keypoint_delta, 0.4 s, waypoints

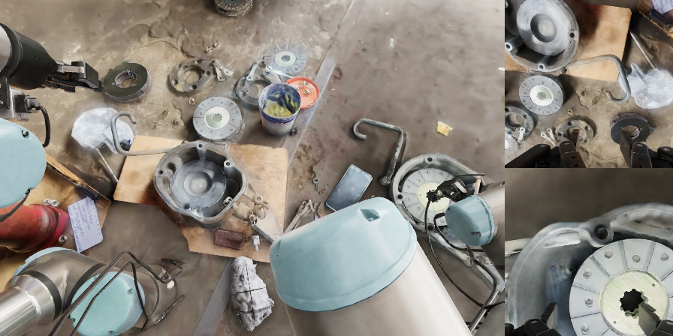R 526 675 148, 15 98 12, -60 0 80, 87. L -343 381 332, 1 90 43, -100 1 1, 49. Camera 744, -3 93 37, 100 3 0

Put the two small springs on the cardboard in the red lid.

R494397495504499498498499505 L525634610492517446501518446
